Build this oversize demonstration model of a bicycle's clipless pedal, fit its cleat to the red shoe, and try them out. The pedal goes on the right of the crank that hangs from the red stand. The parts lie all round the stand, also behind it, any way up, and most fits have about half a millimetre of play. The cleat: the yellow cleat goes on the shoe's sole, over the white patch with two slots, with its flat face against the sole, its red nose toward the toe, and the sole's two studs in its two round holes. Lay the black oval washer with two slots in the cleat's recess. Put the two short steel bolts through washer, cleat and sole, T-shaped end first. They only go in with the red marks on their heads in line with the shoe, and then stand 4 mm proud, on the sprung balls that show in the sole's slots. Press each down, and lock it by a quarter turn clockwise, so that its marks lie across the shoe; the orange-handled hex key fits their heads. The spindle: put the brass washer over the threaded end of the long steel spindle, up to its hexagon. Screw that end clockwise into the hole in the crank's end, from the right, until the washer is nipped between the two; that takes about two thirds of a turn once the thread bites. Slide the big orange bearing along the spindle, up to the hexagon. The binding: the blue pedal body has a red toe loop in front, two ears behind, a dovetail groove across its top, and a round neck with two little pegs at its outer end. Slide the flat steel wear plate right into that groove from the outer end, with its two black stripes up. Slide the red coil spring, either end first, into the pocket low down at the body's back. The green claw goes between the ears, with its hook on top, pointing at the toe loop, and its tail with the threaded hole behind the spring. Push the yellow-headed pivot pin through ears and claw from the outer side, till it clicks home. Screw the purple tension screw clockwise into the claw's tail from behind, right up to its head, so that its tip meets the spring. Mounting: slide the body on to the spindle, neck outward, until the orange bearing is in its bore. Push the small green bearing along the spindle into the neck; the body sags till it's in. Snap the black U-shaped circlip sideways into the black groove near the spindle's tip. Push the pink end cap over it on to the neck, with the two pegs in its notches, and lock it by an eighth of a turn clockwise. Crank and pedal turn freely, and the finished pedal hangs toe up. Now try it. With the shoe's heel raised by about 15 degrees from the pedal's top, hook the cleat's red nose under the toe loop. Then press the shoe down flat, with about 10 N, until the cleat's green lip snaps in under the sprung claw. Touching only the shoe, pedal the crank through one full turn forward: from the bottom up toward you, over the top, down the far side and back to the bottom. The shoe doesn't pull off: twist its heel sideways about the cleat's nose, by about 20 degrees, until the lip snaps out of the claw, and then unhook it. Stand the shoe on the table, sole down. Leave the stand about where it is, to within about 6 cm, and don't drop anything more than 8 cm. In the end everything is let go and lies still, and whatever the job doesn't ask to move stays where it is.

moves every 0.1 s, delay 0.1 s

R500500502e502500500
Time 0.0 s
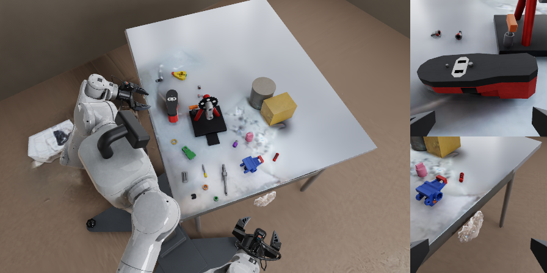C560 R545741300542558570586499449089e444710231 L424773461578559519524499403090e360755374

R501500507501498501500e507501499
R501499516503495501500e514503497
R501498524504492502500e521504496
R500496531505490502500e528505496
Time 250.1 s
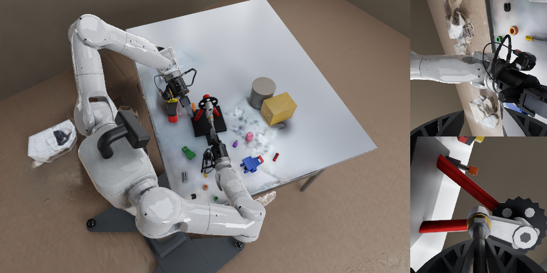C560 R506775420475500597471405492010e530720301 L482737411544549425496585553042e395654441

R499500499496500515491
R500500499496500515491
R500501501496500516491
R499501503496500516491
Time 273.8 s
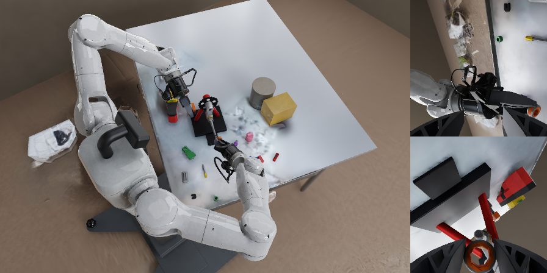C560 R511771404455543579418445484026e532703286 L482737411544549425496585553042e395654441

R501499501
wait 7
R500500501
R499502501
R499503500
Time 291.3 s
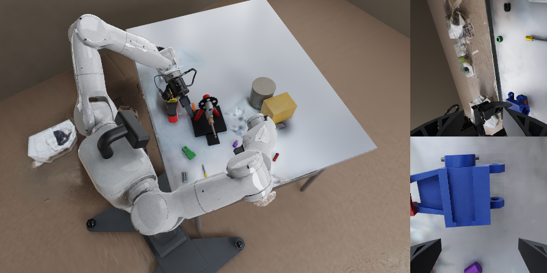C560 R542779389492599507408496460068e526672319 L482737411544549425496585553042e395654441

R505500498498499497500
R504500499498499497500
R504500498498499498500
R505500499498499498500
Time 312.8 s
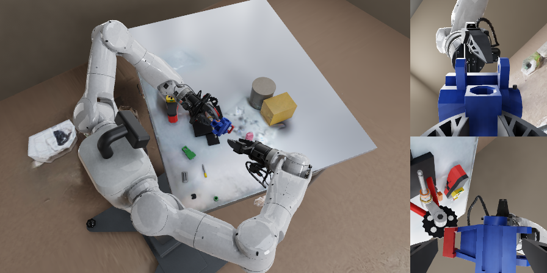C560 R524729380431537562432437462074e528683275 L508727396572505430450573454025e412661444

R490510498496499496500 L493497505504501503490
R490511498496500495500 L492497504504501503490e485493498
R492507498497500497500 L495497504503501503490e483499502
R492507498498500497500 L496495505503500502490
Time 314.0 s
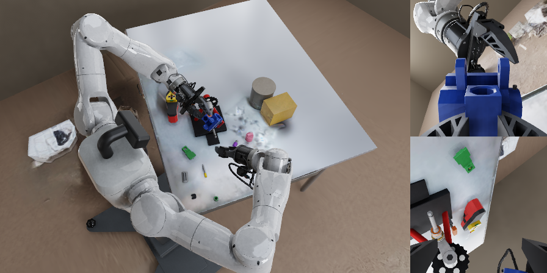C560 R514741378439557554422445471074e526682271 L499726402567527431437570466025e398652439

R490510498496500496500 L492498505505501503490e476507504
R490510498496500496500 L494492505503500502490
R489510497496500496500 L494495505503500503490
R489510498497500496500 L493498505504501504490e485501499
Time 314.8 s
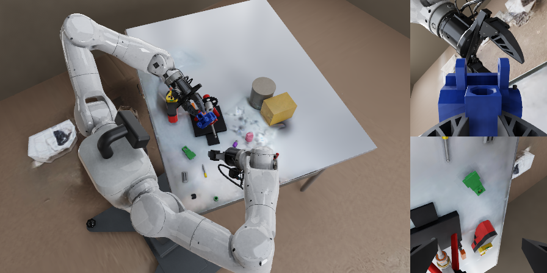C560 R507750376447570548416452477074e525681271 L493725405562541433430567476025e388652438

R488510498496499496500e500491505 L494498505506502500490e484510503
R489510498496499496500e500489507 L496494503504502499490
R489511498496499495500 L496495503505502499490
R491508498497500497500 L497498503504502499490
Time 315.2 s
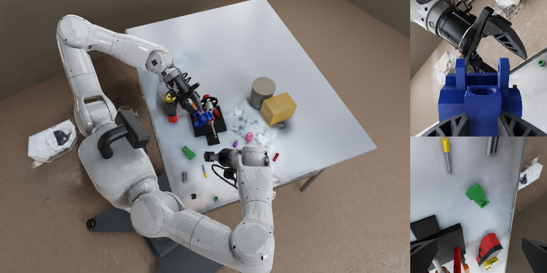C560 R503754376451576544413456479074e526678272 L490725406559547434428568484025e384654438

R491507498497500497500 L498499502503502498490e491510505
R491509498497500496500 L499499501504503497490e490514507
R488510498496499496500 L501497501504503496490
R489511497496499496500e501488512 L501498501503503496490
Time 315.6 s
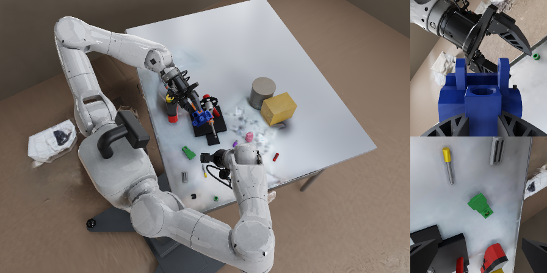C560 R500758375456580540410460481074e526677274 L489725407558549435430571491025e381657439

R488511497496499496500e500486513 L500498501503503495490
R489511497495499496500 L500498500504503496490e492512505
R492508498497499497500 L500498500503502497490e493512505
R492508498497500497500 L500498500502502496490
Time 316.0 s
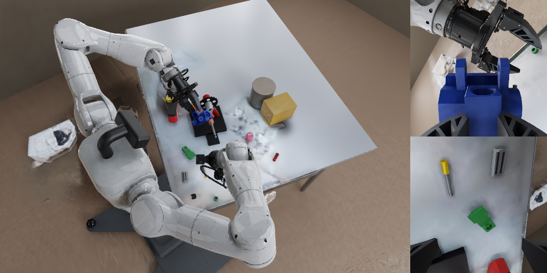C560 R497762374460584536408464483074e526673278 L489725407557550435433574498025e379659440

R490510498496500496500 L500499500503503496490
R488511497496499496500 L500498499503503496490
R488511497496499496500 L500498500503503496490
R488511497496499496500e499487520 L499499500504503496490
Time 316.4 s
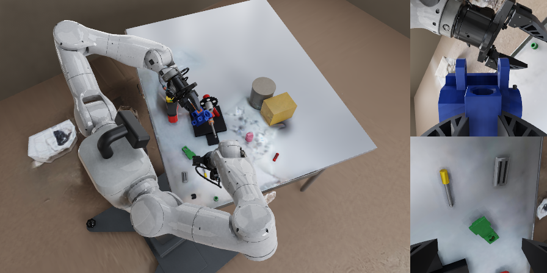C560 R493766373466589531406469485074e527671283 L489725407558550435437578504025e377662442

R488510498496499496500e499487522 L500499500504503496490e494512504
R493508497497500496500 L500498500502502497490e495512504
R492508498497500497500 L501498500504504494490
R490510498496500497500 L501499500508507491490
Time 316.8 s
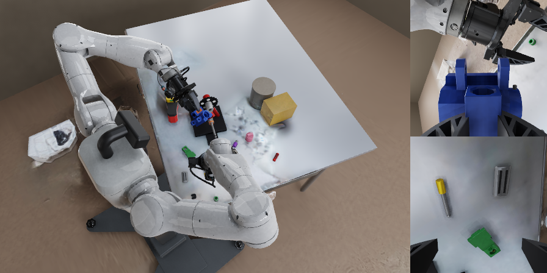C560 R490770373471592527405474487074e527668290 L488725408557551436442581512025e375666443

R488511498496499496500 L501498499508508490490
R488511497496499496500 L500499500508508490490
R488511497496499496500 L500499500508508490490
R489511498496499495500 L501498500507507489490
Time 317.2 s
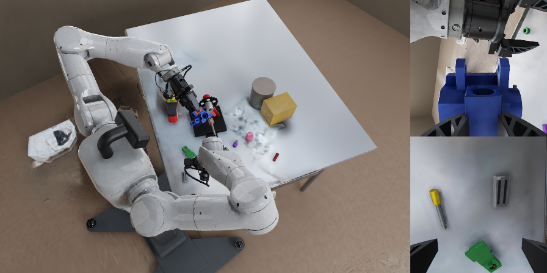C560 R486774372476595521403478488074e527667298 L488725407557551436456585529025e374670444

R491508498497499497500 L501498500505505492490
R491508498497499497500 L500499499505505493490
R491510498496500496500 L500499499508507491490
R488511497496499496500 L500499499508508490490
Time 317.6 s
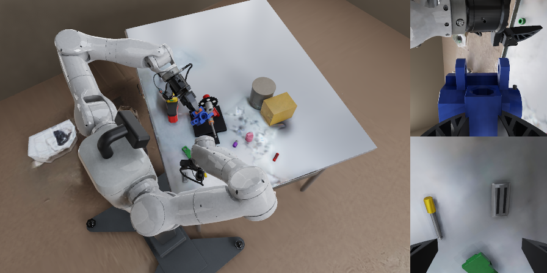C560 R483778371482597517402484489074e526666306 L489724408557551436470586541025e373675445

R489511497496499496500 L500499499507508490490
R489510497496500496500 L500500500507507491490
R491509498497500497500 L500500501507506492490
R492508498497499497500 L500499500506505493490
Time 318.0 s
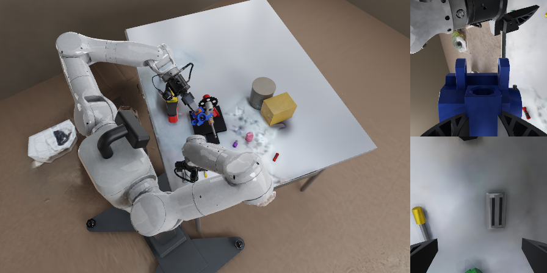C560 R479782370487599511401489490074e525666315 L488724407557551435488583554025e372678446

R495505499 L501499500503503496490
R495504500499498498500 L501499499503504495490
R496506499498498497500 L500500500506505493490
R494506499498498498500 L500500501506505493490
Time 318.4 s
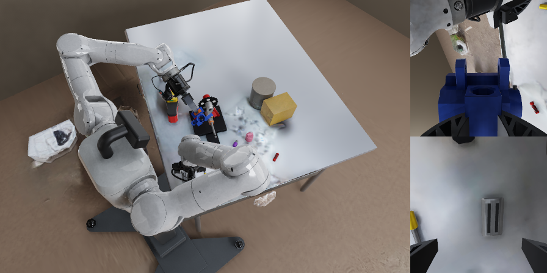C560 R477785370491599508401492488074e523667321 L488724407557551435498579561025e372680446

R495505500498498498500 L501498500505505493490e501495499
R496505499498498498500 L501499500504504494490e501493499
R496504499499498498500 L500499501505504495490
R496504499499498498500 L501498501504503495490
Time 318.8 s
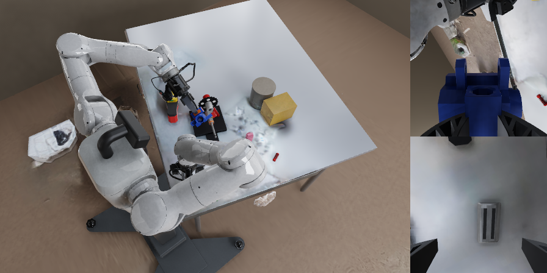C560 R475787370493600506401494485074e522667326 L488725407557550435509575566025e372679446

R496504499 L502499501504503495490
R497503500499498499500 L501499501503503496490
R498503500499499498500e494498509 L501499501503502497490
R498503500499499498500 L501499501503502497490
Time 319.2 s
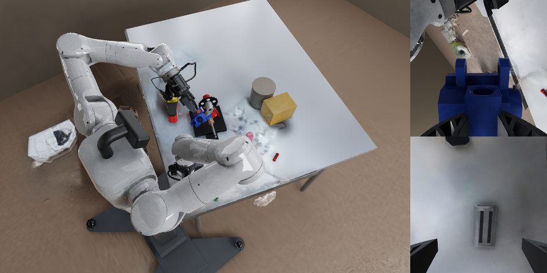C560 R474788369495600504402496483074e520668329 L488725407557551435517570570025e372679446

R499502499 L500499500502502496490
R499502499499499499500 L501499500502502496490e500493498
R499502499 L501499500502502497490e502491498
R499503499499494499500 L500499501514512485490
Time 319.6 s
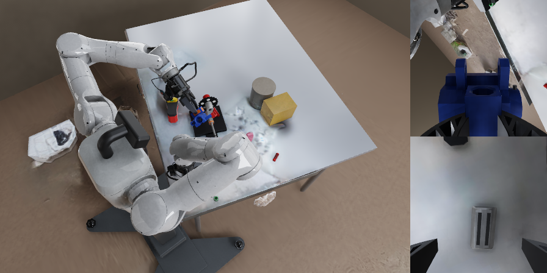C560 R473789369497600503402497481074e519668332 L488725407557550435523567571025e372679446

R499503499499488498500 L501498501524521472490
R498503500499487498500 L500499500525522471490
R497502500499487499500 L500500500524521473490
R497502500499487499500 L500500500517515481490
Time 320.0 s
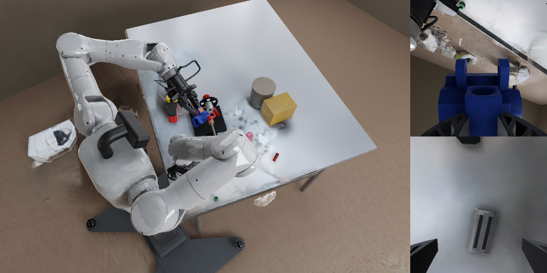C560 R472790369499600501406499466074e518668334 L489724408557550435562525575025e372679446

R498503499499487499500 L499500500511510488490
R498502499500471499500 L500499500505505493490
R499501499500456500500
R500500499500452500500e484483509
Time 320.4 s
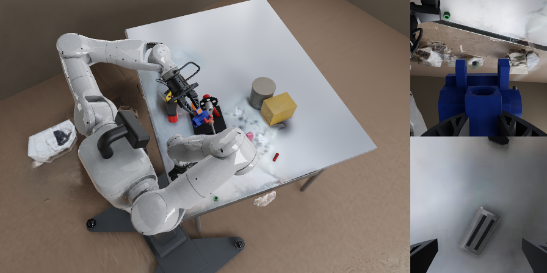C560 R471791369499600501424500434074e516668336 L488724407557550435573504568025e372679446

R503500500500451499500e472473516
R505500499500453497500
R504500499500456498500
R503500498500468499500
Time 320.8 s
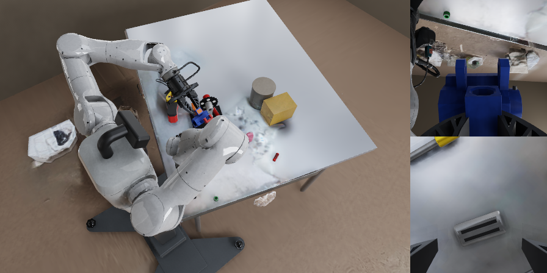C560 R471791369498600501486501401074e508660341 L488724407557550435573504568025e372680446

R504500499500479499500e480488509
R502500499499490499500e486492506
R503500500
hold
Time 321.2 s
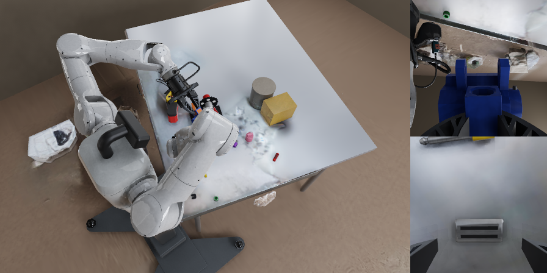C560 R471791369499600500512500401074e501656344 L489724407557550435573504568025e372680446

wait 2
R501501500
R501502500
R500504500
R500504500
R500504499
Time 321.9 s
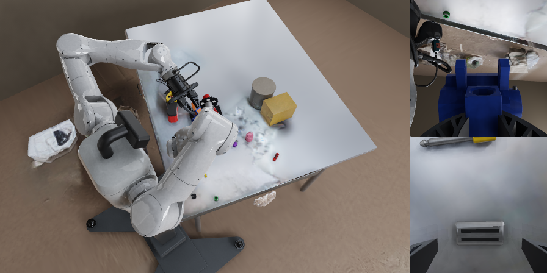C560 R472792369500600500512500401074e501657345 L489724407557550435573504568025e372680446

R500504500
R500504500
R500503500
R500503499
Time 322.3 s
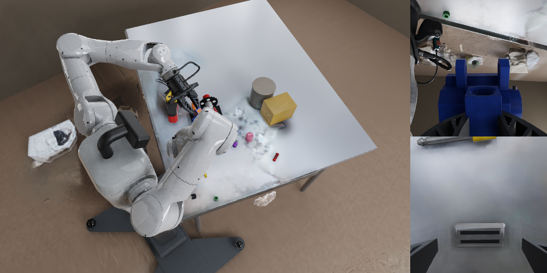C560 R472793369500600500512500401074e501658345 L489724407557550435573504568025e372680446

R500504499
R500504500
R500504500
R500504500e506506500
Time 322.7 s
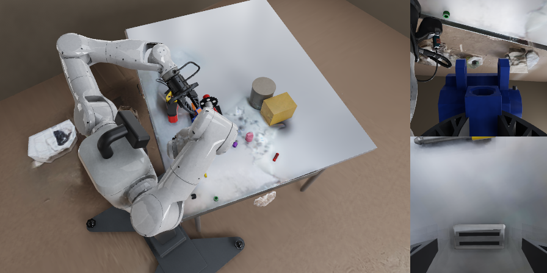C560 R472794369500600500512500401074e502659346 L489724407557550435573504568025e372680446

R500504500e506506500
R499504500
R500503500
R500503500
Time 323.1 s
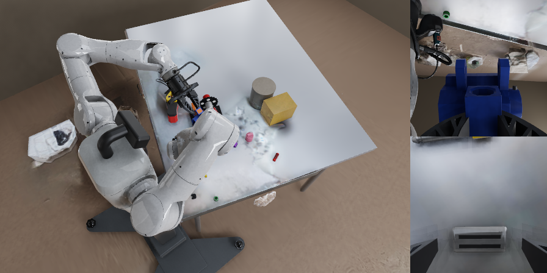C560 R472796369500600500512500401074e503661346 L489724407557550435573504568025e372680446

R500503500
R500504499
R501504500
R500504500
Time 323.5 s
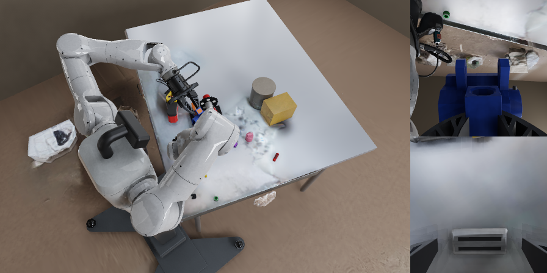C560 R472797369500600500512500401074e503662347 L489724407557550435573504568025e372680446

R500504500
R500504499
R500503499
R500503500e506505499
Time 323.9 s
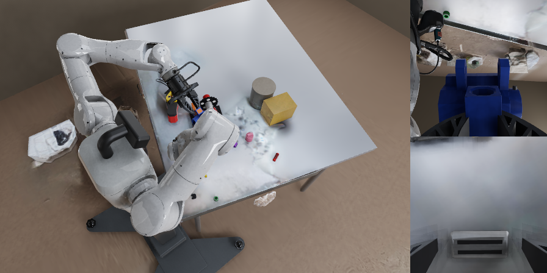C560 R472798369500600500512500401074e503663348 L489724407557550435573504568025e372680446

R500504500e506506499
R499504500
R500504500
R500504500
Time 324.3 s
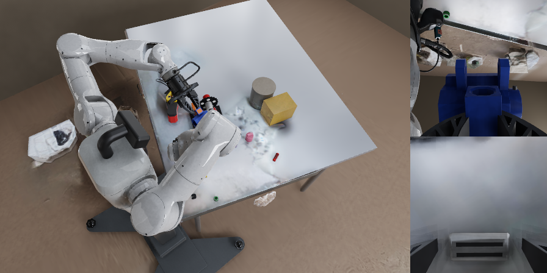C560 R472799369500600500512500401074e504665348 L489724407557550435573504568025e372680446

R500504500
R500504500
R500503500
R500502499
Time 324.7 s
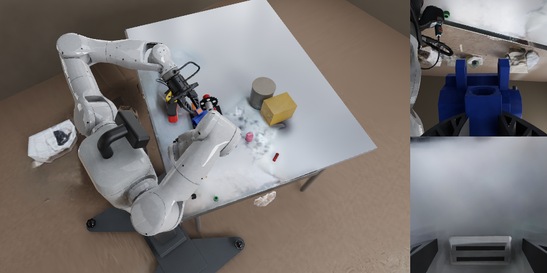C560 R472800369500600500512500401074e505666348 L489724407557550435573504568025e372680446

R500502499
R500503499
R500503500
R500502500e505505498
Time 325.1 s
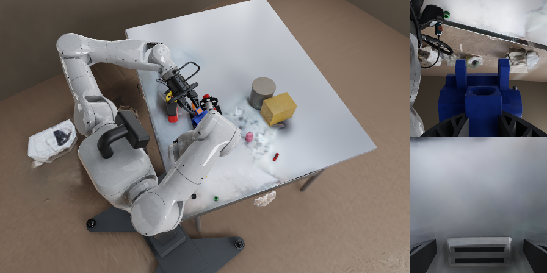C560 R472801369500600500512500401074e505666348 L489724407557550435573504568025e372680446

R500502500e506505498
R499502500
R499502500
R500500500
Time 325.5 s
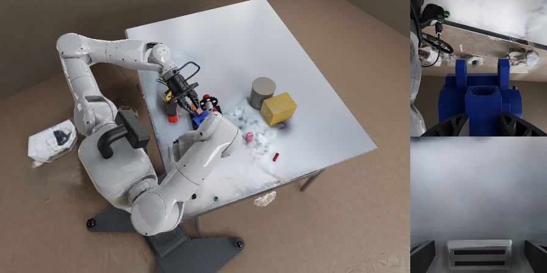C560 R472802369500600500512500401074e506667348 L489724407557550435573504568025e372680446

hold
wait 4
R500500500500500500460
R500500500500500500460
R499500500500500500460
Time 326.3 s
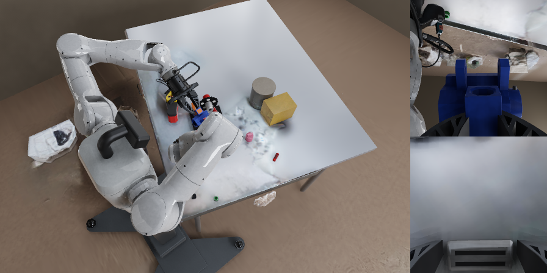C560 R472802369500600500512500401057e506667348 L489724407557550435573504568025e372680446

R499500500500500500460
R500500500500500500460
R500500500500500500460
hold
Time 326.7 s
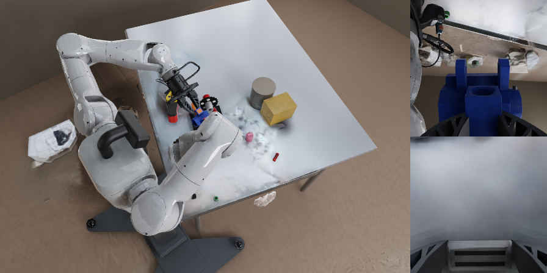C560 R472802369500600500512500401052e506667348 L489724407557550435573504568025e372680446

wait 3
R500496500
R500491500
R501484502501501503490
R502480504502502506490
R507478509504503510490
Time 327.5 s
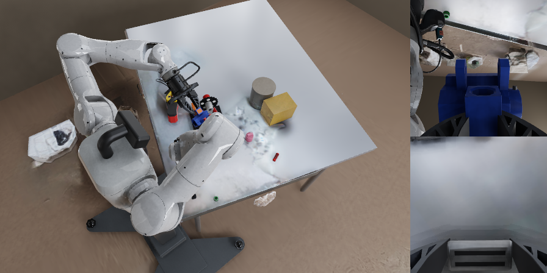C560 R472797369496600501512501401052e507664344 L489724407557550435573504568025e372680446

R508479511505504513490
R512480512505506514490
R513481514506506516490e516495469
R514481514507506516490e515498471
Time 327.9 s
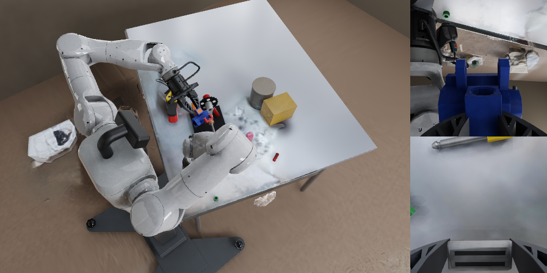C560 R474789373476597508505509401052e514661332 L489724407557550435573504568025e372680446

R515481514506506515490
R513481514506506515490
R513481514506506515490
R512482513505506516490
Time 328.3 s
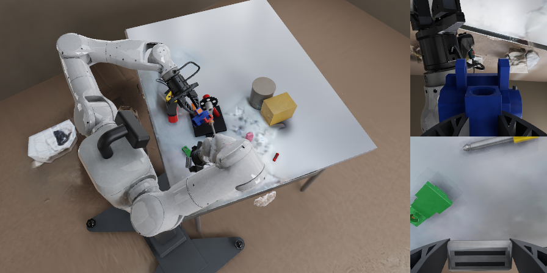C560 R478780379455587519495518402052e521662321 L489724407557550435573504568025e372680446

R512482514506507516490
R512482513506506516490
R512482513506506516490
R513482514506506516490
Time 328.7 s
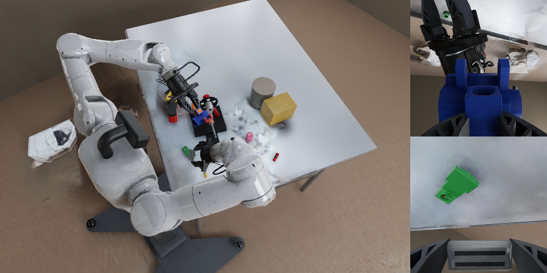C560 R481773383439574528484523404052e526667313 L489724407557550435573504568025e372680446

R512481513506505516490e507515494
R512481514506505516490e506516496
R512483513505506516490
R511482513505506516490
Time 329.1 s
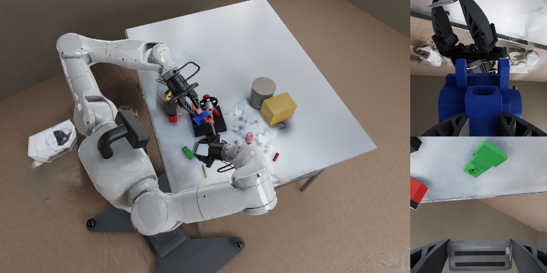C560 R486764390424552540469525408052e529675310 L489724407557550435573504568025e372680446

R511482513506505516490
R512481514506505516490e508529489
R512482513506505516490e507532487
R512480514506506516490
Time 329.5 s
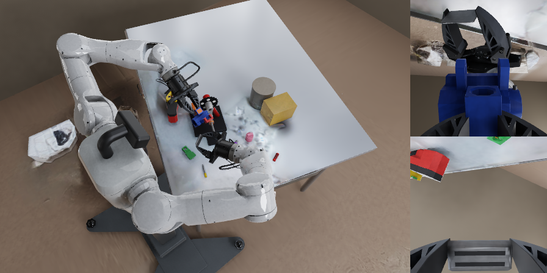C560 R489757394418532547459523412052e532683308 L489724407557550435573504568025e372680446

R511481513506506516490
R511481513506505516490
R511481513506505516490e501533492
R511481513507505516490e500534491
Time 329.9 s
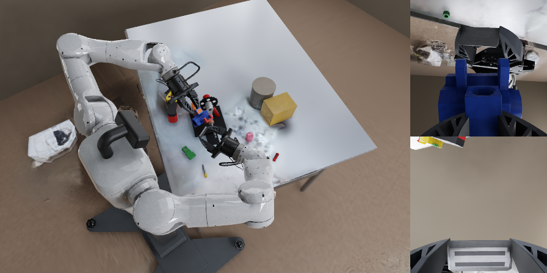C560 R494748400417505556446518418052e533695306 L489724407557550435573504568025e372680446

R512479513507506517490
R512480513506506516490
R511481513506505516490
R510481513506505516490e495528500
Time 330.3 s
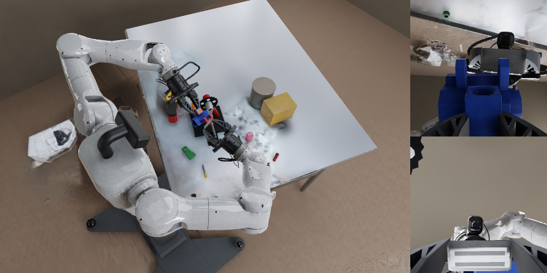C560 R499740405424480562435511425052e533707304 L489724407557550435573504568025e372680446

R509481513506505516490e494528500
R511480511506505516490
R509482511506504515490
R505487508504502511490
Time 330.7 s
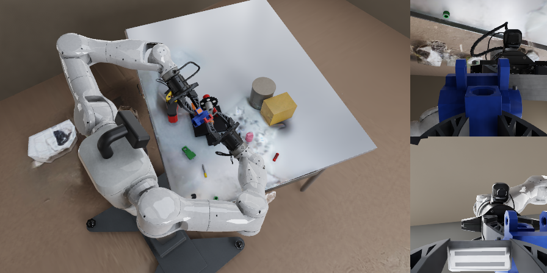C560 R503732410436458565429501430052e531716305 L489724407557550435573504568025e372680446

R503492506503502507490
R502494504502501503490e497510498
R500497502e498507498
R500496501 L499501498
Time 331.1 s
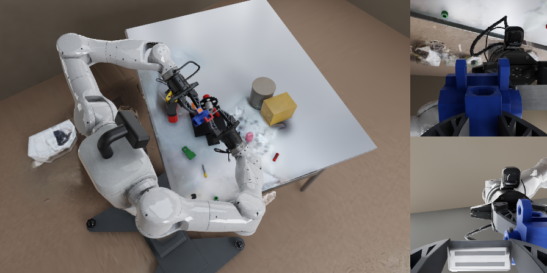C560 R505730412441451565427497432052e529720305 L489724408558550436573504568025e372680446

R499497501 L499501498
R499497501 L499500498
R499497501 L499500498
R499497501 L499501498
R499497501 L499501498
R498497500 L499500498
R497496499 L499500498
R497496498 L499501498
R496495498500500499490
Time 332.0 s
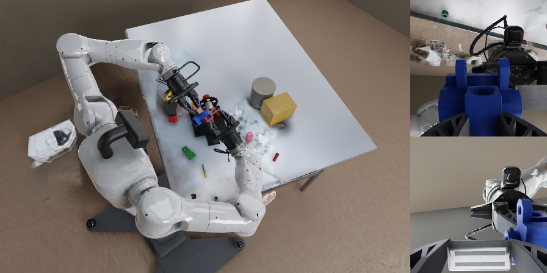C560 R505730412442451565427496432052e529721304 L489724408558550435573504568025e372680446

R495496498e499504492
R495496498e498507493
R495495498
R494495498
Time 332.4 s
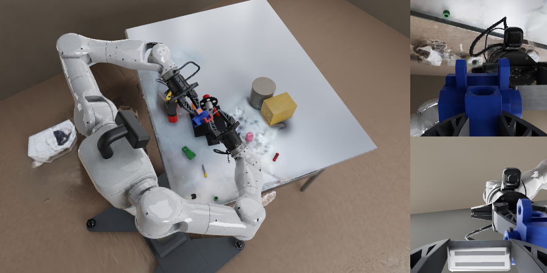C560 R504730411442452566426497433052e529722302 L489724407557550435573504568025e372680446

R493496498
R493496497
R492496497
R491496497e497507495 L501501502
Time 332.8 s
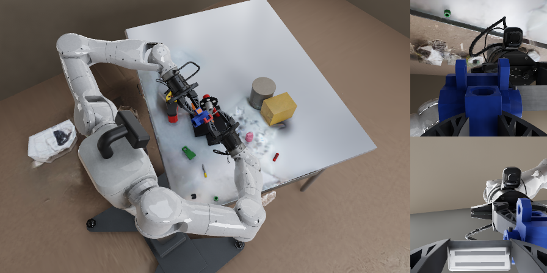C560 R504729410443452567426496433052e529722301 L488724407557550435574504567025e372680446

R491496497e497508495 L501501502
R490496497 L501501502
R490496497 L501501502
R491496497
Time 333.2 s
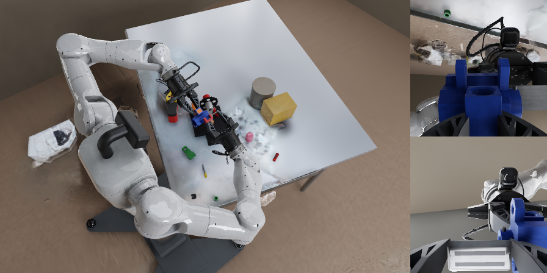C560 R503729410443452567426496433052e528723299 L488724407557550435574504568025e372680446

R491496497
R491497497
R492497498e497506497
R492497497e497507496
